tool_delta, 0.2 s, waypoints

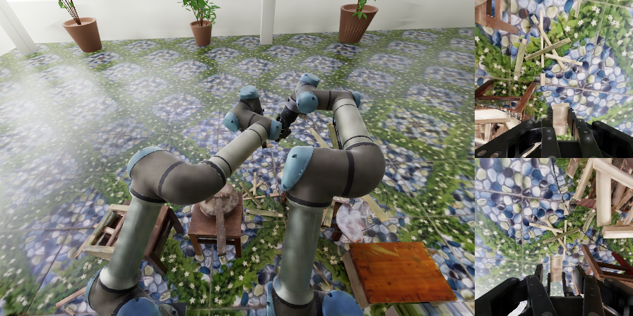R 174 717 816, -36 93 -5, 14 0 -99, 50. L 115 760 809, 27 96 4, -14 0 99, 25. Camera 1150, -2 73 69, 100 3 0

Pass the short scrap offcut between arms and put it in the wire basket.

R499498548500500499501 L500500500500500499475
